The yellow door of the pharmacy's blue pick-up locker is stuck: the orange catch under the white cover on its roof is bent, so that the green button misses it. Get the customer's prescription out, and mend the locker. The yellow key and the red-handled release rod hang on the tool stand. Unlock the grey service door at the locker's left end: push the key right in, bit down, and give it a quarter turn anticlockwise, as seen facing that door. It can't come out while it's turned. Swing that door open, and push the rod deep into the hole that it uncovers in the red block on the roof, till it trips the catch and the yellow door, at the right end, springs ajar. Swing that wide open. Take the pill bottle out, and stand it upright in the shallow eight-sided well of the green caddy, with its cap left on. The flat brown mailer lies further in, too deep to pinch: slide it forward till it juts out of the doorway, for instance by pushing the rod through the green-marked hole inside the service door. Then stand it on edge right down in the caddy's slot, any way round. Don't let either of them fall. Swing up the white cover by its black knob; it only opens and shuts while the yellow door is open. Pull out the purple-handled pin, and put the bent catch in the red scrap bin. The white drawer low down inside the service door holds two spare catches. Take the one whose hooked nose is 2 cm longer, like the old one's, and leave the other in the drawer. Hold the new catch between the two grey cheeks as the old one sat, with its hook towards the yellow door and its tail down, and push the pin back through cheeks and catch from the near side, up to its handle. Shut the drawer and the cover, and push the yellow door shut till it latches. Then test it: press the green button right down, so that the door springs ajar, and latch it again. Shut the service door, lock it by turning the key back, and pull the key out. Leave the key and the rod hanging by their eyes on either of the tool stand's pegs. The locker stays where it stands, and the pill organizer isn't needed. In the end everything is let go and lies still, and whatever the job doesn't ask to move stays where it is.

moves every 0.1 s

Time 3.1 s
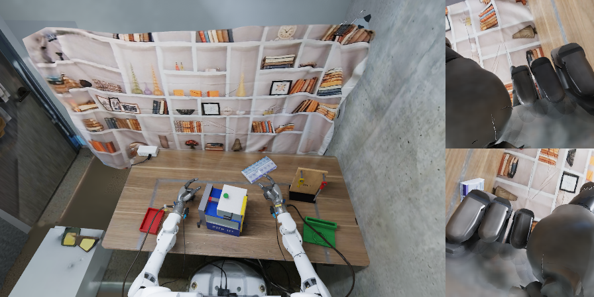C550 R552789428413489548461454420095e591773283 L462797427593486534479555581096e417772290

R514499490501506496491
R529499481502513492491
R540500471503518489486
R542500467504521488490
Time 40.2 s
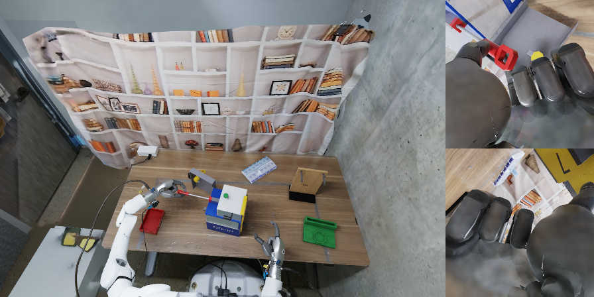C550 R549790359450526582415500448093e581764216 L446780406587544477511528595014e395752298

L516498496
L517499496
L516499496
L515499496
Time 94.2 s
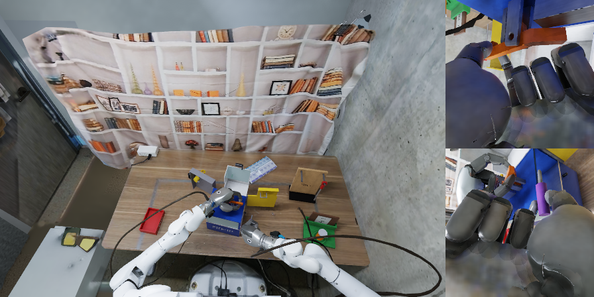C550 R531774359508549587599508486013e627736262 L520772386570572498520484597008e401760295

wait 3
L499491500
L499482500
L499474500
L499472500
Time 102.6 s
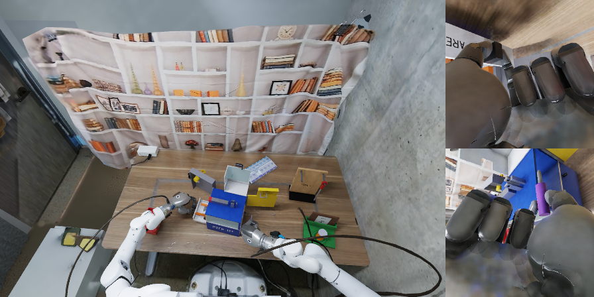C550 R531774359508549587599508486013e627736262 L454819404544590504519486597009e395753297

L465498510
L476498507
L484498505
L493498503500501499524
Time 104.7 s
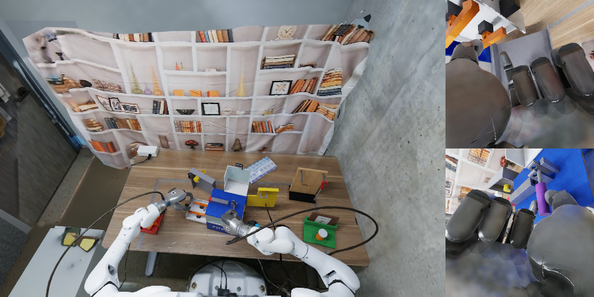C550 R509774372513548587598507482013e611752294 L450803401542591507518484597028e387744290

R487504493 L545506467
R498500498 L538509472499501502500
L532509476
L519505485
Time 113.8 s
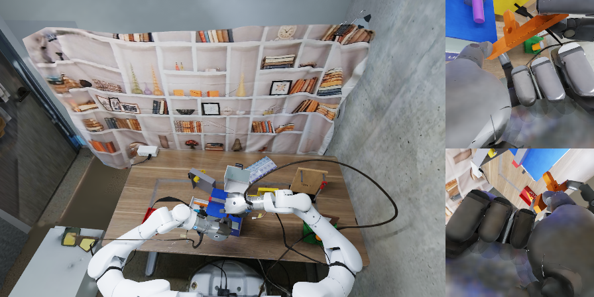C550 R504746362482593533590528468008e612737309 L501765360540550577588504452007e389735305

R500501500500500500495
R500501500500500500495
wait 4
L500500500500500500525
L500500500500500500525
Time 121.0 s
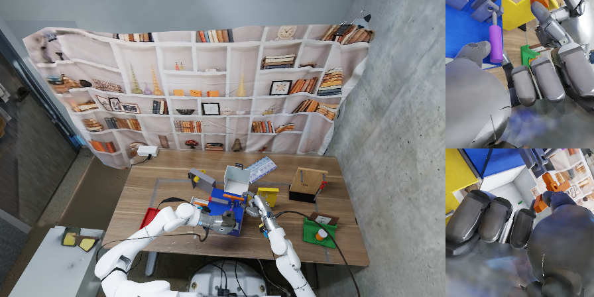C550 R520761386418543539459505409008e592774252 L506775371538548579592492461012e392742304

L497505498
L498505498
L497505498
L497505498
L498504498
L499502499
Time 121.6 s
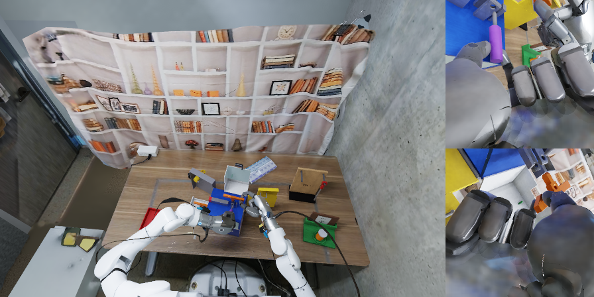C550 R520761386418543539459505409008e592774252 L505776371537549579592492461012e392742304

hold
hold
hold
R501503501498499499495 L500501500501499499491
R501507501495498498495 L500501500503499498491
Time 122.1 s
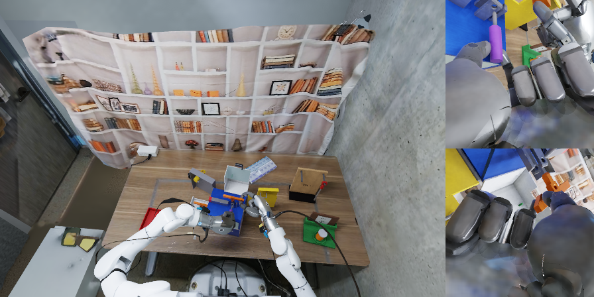C550 R520762386418544537460502408008e592774253 L505776371537548580592492462012e391743303

R501507501497499498495 L500501500504498498491
R501505501 L500501499505498498491
R501507500 L500501499503499499491
R501511500 L500501498
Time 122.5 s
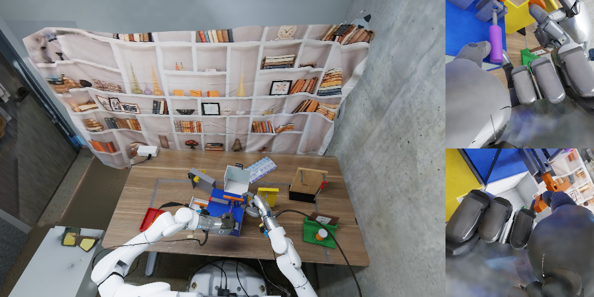C550 R520764386418545536461502408008e593774253 L505777371536544582593492463012e390743300

R501513500
R500514500
R500515500
R500515500
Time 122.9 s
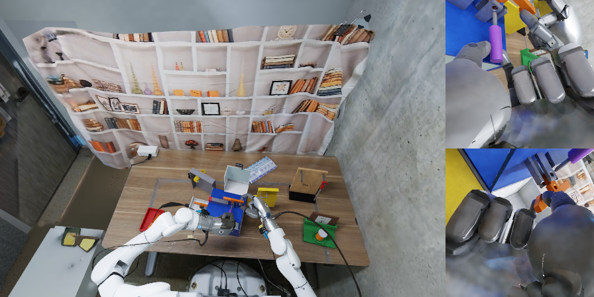C550 R520768387418545536461502408008e593774252 L505777371536544582593492463012e390743300

R501516500
R501515500
R501510500
R500505500
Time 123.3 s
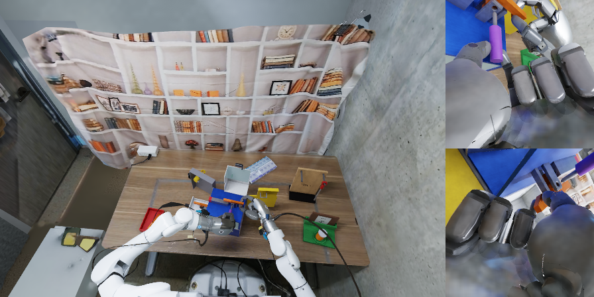C550 R520772387419546536461502408008e593774251 L505776371536544582593492463012e390743300

R500502500
R500502500
R501502500
R501502500
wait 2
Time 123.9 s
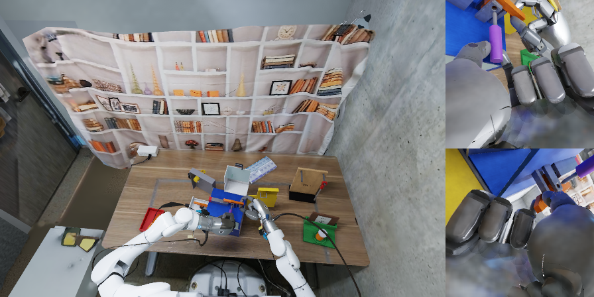C550 R520773386419546536461502408008e593774251 L505776371536544582593492463012e390743299

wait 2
L501500502501499499491
L501500504
L501501505
L501501506
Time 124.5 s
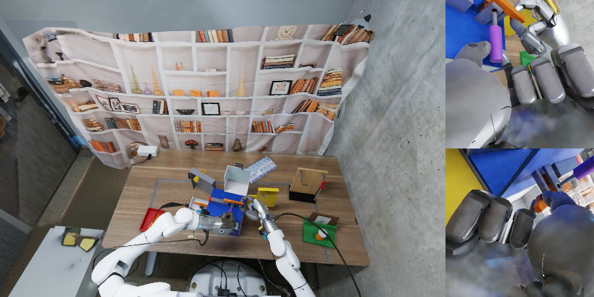C550 R520773386419546536461502408008e593774251 L505776372536542583593491464012e390743300

L502500507
L502500507
L501500507
L501500507
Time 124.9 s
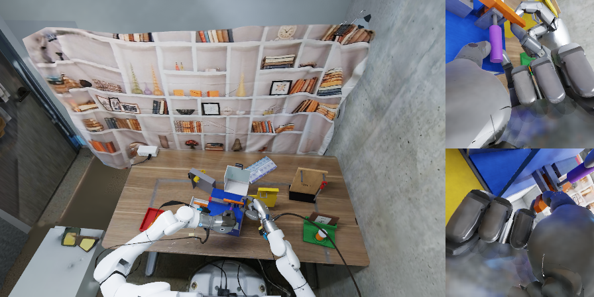C550 R520773387419546536461502408008e593774251 L506776374536542583593491464012e391744301

L501500505
L501500503
hold
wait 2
L501500503
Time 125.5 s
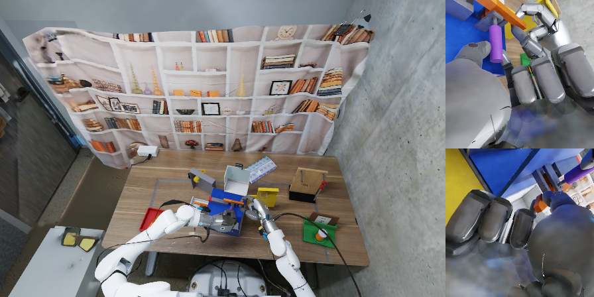C550 R520773387419546536461502408008e593774251 L506777375536543583593491464012e392744302

L501500506
L501500507
L502500507
L502500507
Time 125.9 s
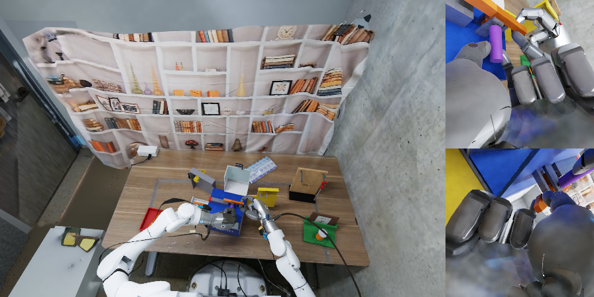C550 R520773387419546536461502408008e593774251 L507777378536542583593491464012e393745304

L501500506
L501500504
hold
hold
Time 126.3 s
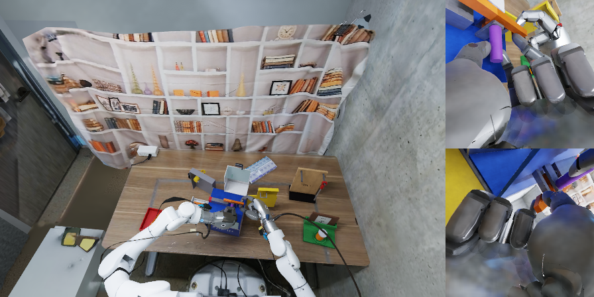C550 R520773387419546536461502408008e593774251 L507777379536543583593491464012e394745305

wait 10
R500500500500500500525 L500499501501499500529
R500500500500500500525 L500499501501499500529
R500500500500500500516 L500500501500500500520
hold
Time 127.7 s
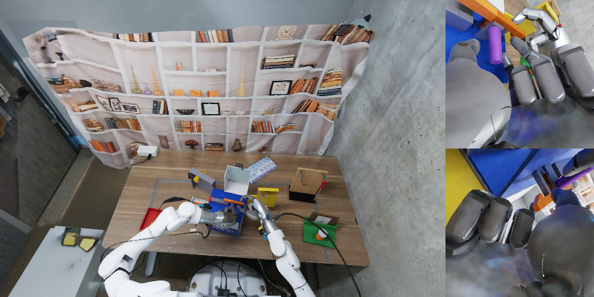C550 R520773387419546536461502408027e593774251 L507777379536542583593491464035e394745304

hold
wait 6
R509490497 L490496487
R519480495 L481492475
R522468498503498496500 L472492474496496497500
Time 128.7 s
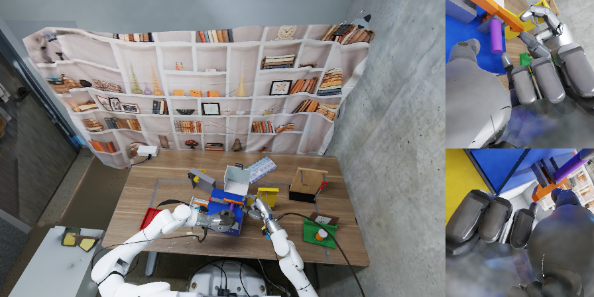C550 R523770385418546535461501408027e594773250 L504775375536543583593491464035e390742301

R519463501505496492500 L467495479490493493500
R510452510510493488500 L455500491483488489500
R504444518514491485500 L447505500477484487500
R498443530516491484505 L440511510474481487500
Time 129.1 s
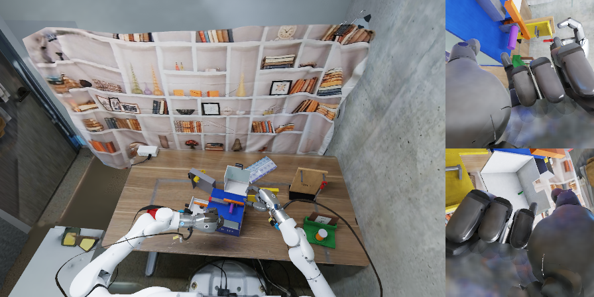C550 R527751389424557532474518405029e604767262 L486772370531559574593466487035e381732286

R496447538517492485505 L440514514473481486500e499506479
R494458547516494485505 L441518520473480486500e505521488
R493467553515495485500 L445518523473480484500
R491479553511497485500 L448521528475479484500
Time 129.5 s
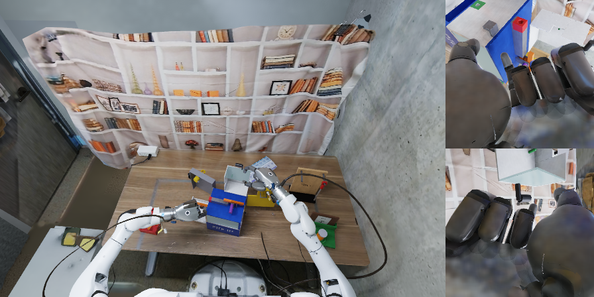C550 R525737407435565538488541410034e608760285 L465778378528579554583451528035e381736283

R491488551508499485500 L451524531475479485500
R487498539504500489500 L458529531475479484496
R484505529501501493500 L462530533475479484500
R482514518500500496500 L467535533475480484500
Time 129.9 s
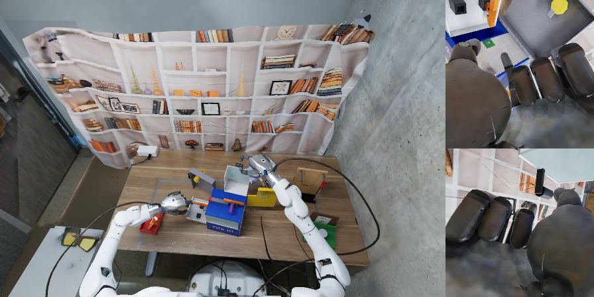C550 R521737422445572542494547412034e605755300 L449790391534589531557454568033e386743289

R482517513 L470539534476480484500
R490512506500500500464 L477546533476480485500
R496505502500500500464 L482552531476480486500
R500500501500500500489 L490549524479484490500
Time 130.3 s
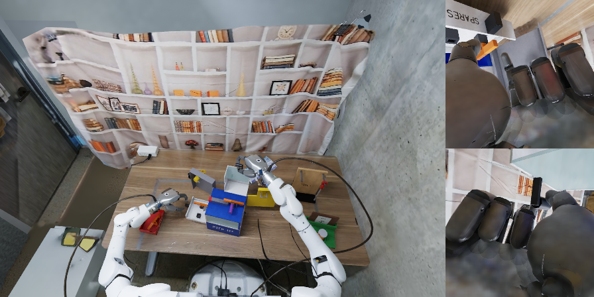C550 R518741424445573542495547412014e602755303 L440808403545589511528474593033e395750300

R500499500500500500489 L494545519483488493500
R500499500500500500489 L509526510490493496500
L522511503495497498500
L536502494
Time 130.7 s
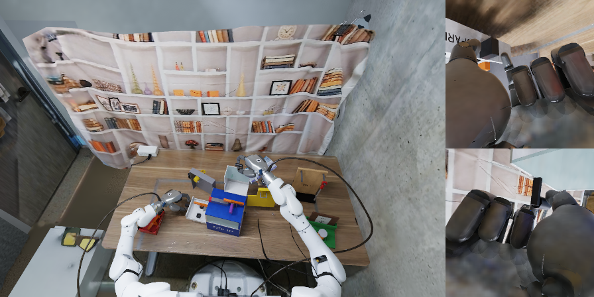C550 R518741424445573541495546412014e602755303 L445818407548588504518486597033e401754304

L543503488
L549502484
L550502484
L551502484
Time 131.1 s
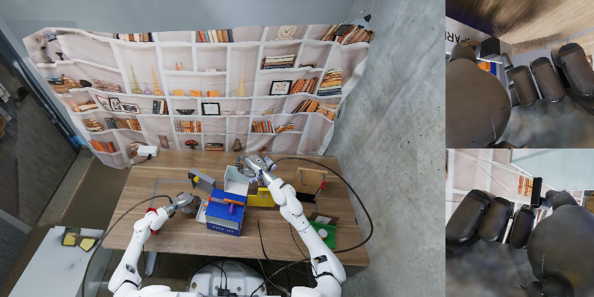C550 R518741424445573541495546412014e602755303 L460818404548588504518486597033e401759295

L549502484
L537501487e502506488
L525501490e500503493
L515501493
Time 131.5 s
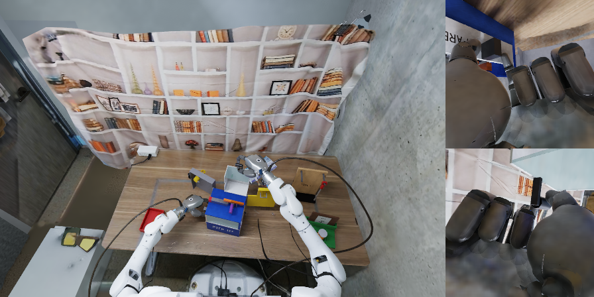C550 R518741424445573541495546412014e602755303 L474818399549587504518486597033e402763290

L513501494
L509501496
L505501497
L505501497
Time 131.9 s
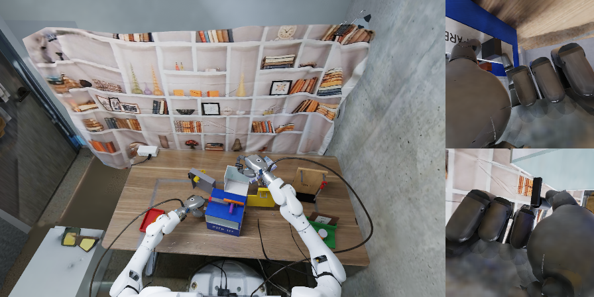C550 R518741424445573541495546412014e603755303 L476818399548587504518486597033e402763290

L505501497
L505501497
L505501497
L504501497
L504501497
L505501497
L505501497
L504501497
L504501497
L504501497
R497495486503500500490 L494496499
R494491472506500500490 L483490502
R490491460509499500490 L473486505
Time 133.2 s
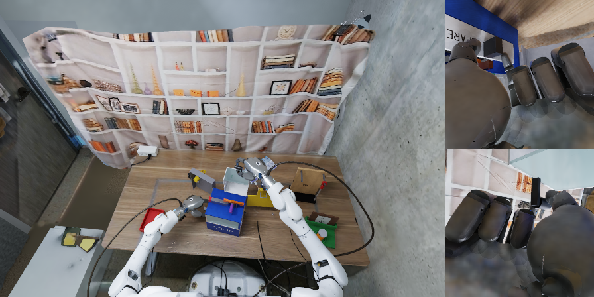C550 R516739418446571546495551414014e604757298 L473816398549587502519487597033e401762290

R489493454510499500490 L467484510
R488499449510499500490 L478490507
R488504447510500500490 L490496504
R488511448510500500490 L498499501
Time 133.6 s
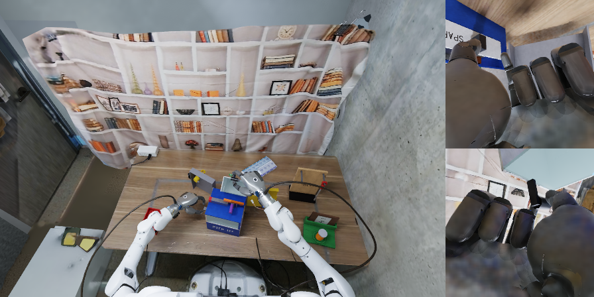C550 R511738401447565555495562422014e607761285 L467813400549587503519486597033e399759291

R488515449509499500490 L498499501
R488522451509499501490 L498499501
R488527453509499501490 L498499501
R489533456508499500490
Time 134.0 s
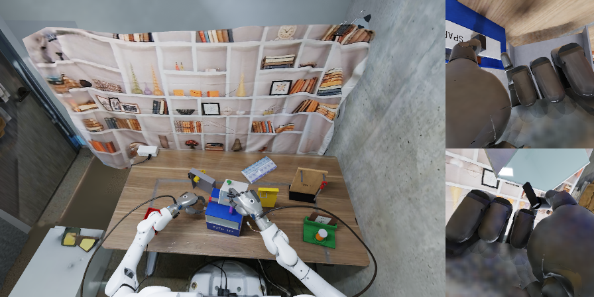C550 R506746381447554565496575434014e609763267 L466813400549587503519486597033e399759291

R490537459508499500490
R491538466507499500490
R493537472506499500490
R494531480505499500490
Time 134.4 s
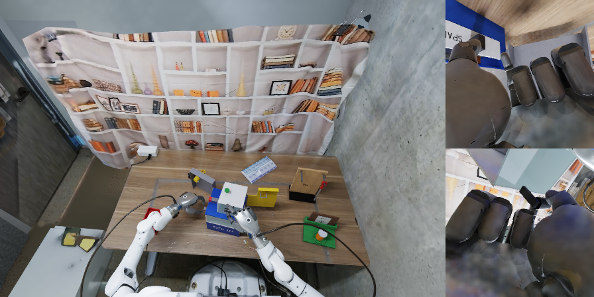C550 R503758369447547571497582443014e608764256 L466813401549587503518486597033e399759291

R495527485503500500490
R497522489502500500490
R497521490502500500490
R498513494501499500528
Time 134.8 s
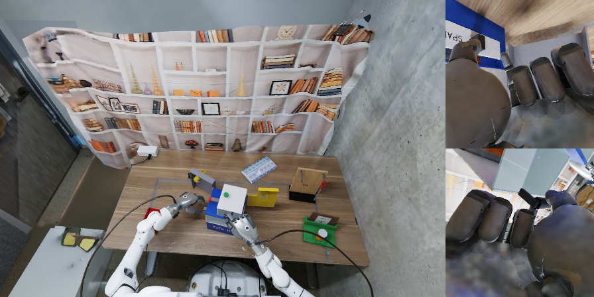C550 R502765366447543573497585448014e606765253 L466813401549587503518486597033e399759291

R498507497499499500528
R499503498499500500518
R500503499
R499503499
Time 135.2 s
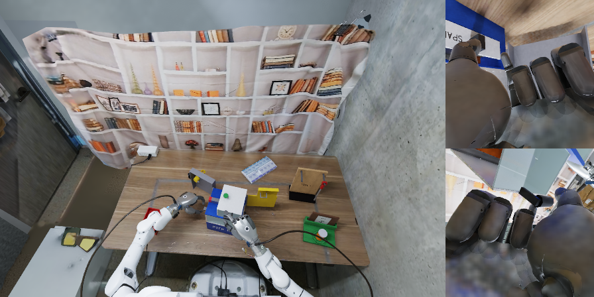C550 R502766365447543573497585447036e606765253 L466813401549587503518486597033e399759291

R499503499
R500503499
R500502499
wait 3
R513493490498500500500
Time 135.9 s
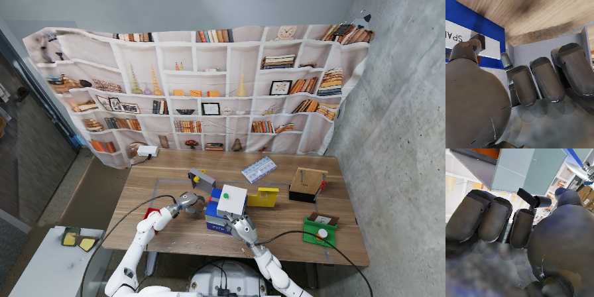C550 R502766364447544572497584446036e607763252 L466813401549587503518486597033e399759291

R526485479497501500500
R541481488490504501511
R549483500483506502511
R552484521480508500514
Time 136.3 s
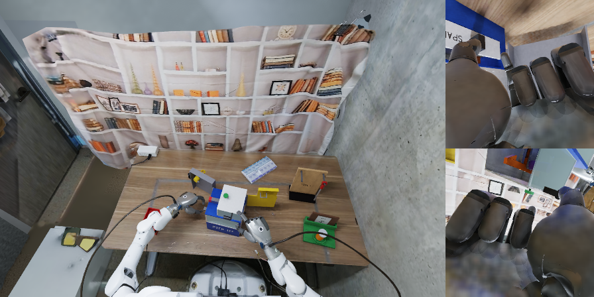C550 R519762362449557565490571430048e619749247 L466813401549587503518486597033e399759291

R550485534479508498510
R548483545479509496513
R547482549479509495510
R547478551478510494514
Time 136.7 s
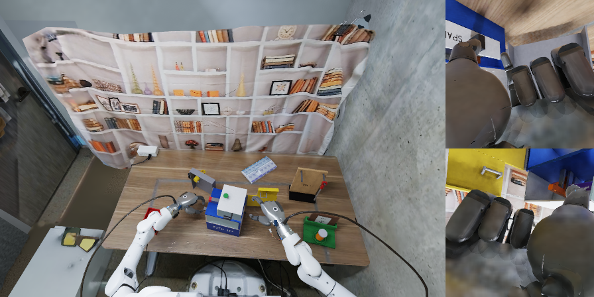C550 R536762375457577548483545412063e624740251 L466813401549587503518486597033e399759291

R548475552476511493511
R545474545475512493515
R543475539475513493511e503463571
R531483527478514495512e495478564
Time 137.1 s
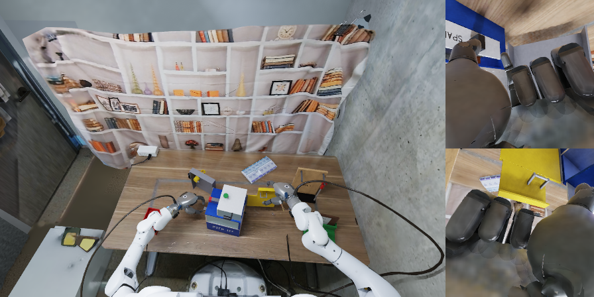C550 R554758390469593520470511405083e628728274 L466813401549587503518486597033e399759291

R521491518477515498508e490486563
R511505511481512500506e488495549
R503517507486509501500e489502535
R499524496494504501500
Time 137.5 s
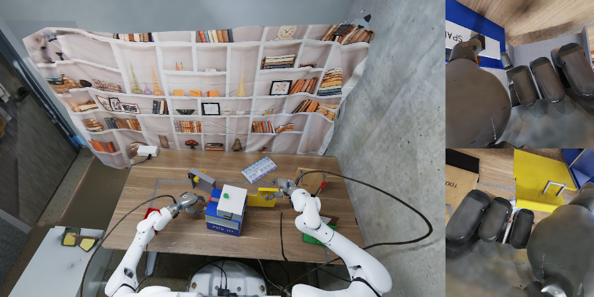C550 R561762394471596501455487412092e626727290 L466813401549587503518486597033e399759291

R499526485
R500516467501496506500
R499506455502492512500
R496501448503491517500e500539416
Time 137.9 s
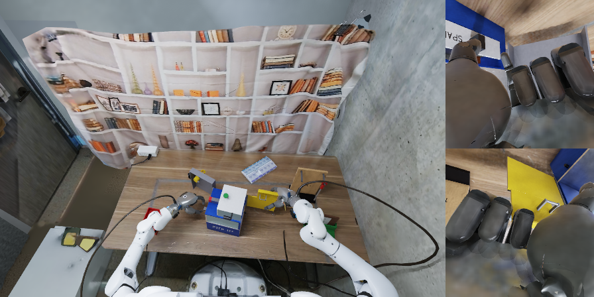C550 R558767384462593500461484409092e626732276 L466813401549587503518486597033e399759291

R490500441504490521500e488555408
R482501439502490524500e480556411
R479503443501491524500e475546422
R471504461499492522500
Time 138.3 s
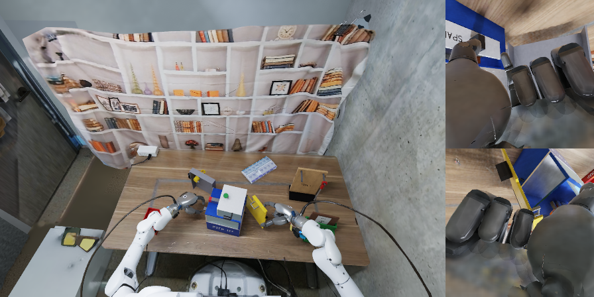C550 R547767364436577496481479404092e619750251 L466813401549587503518486597033e399759291

R460503474498491520500
R461502486498493517500
R464502493498494514500
R474501498498496510500
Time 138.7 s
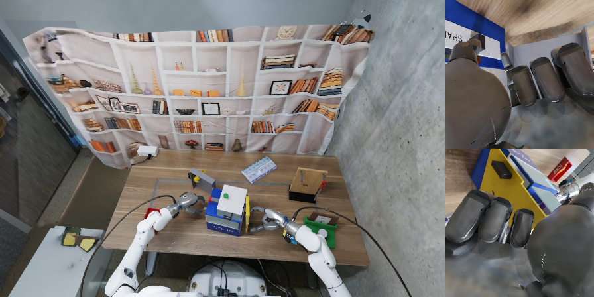C550 R533768359422561488495475403092e613757247 L466813401549587503518486597033e399759291

R480500500498496507500
R485500501499497505500
R487499501500498503500
R492499500
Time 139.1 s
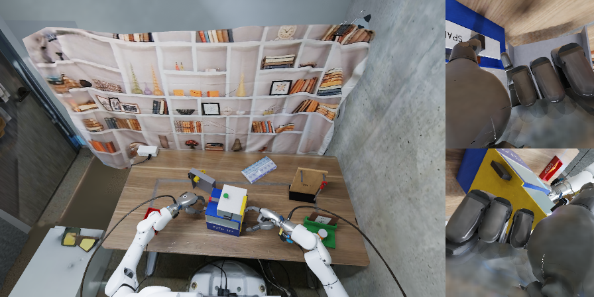C550 R529768360419557485499474404092e612759250 L466813401549587503518486597033e399759291

R500500500500500500500
R500500500
R503499500
R503499500
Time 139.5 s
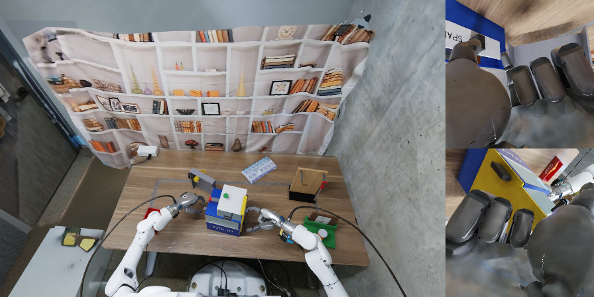C550 R529769360419557485499474404092e612759249 L466813401549587503518486597033e399759291

R502499500
hold
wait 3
R520497501502503493500 L502480502501503501495
R540496502503507485500 L503461503501505501495
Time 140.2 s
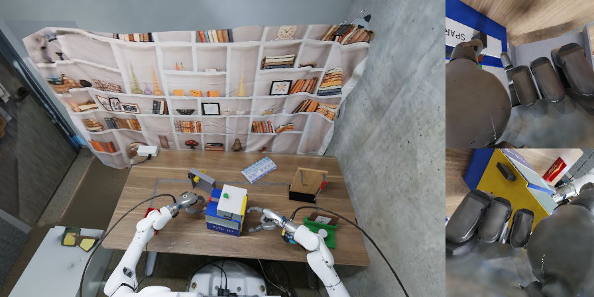C550 R534769360422562488495475403092e613757248 L466809400548588501521487597029e398758292

R549496511503509480500 L506440506503507502500
R547496516502509480500 L507435504503508503500
R527496512502505488500 L510433502504509503494
R508497504501501496500 L512434501505510503494
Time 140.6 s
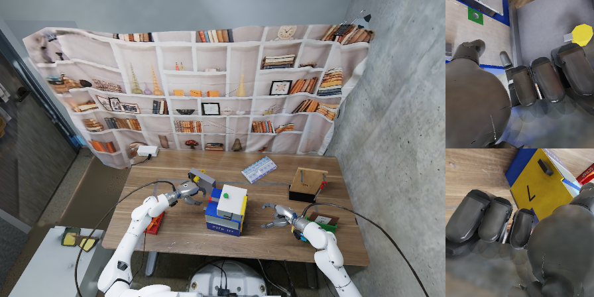C550 R549768364436577496480479404092e618750248 L470785400546589498532486594023e394751296

L519436498507511504495
L524437497508512504500
L534442494509513504495
L541447493510514505500
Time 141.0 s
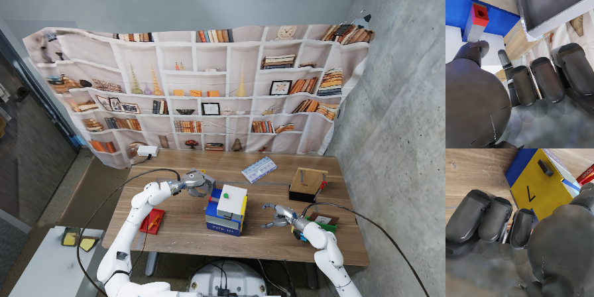C550 R549768364436577496481479404093e619750248 L479762398540592500548479585014e394745304

L551459490510513504495
L556468490509512503500
L552484490505509503500
L546492491502506502500
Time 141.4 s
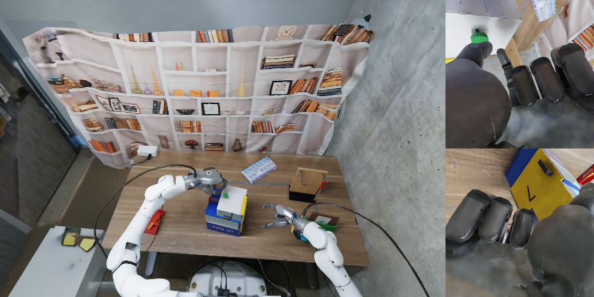C550 R549768364436577496481479404093e619750248 L498752394536593503560474575008e400745313

L527497494500503501500
L512498497
L502499500
hold
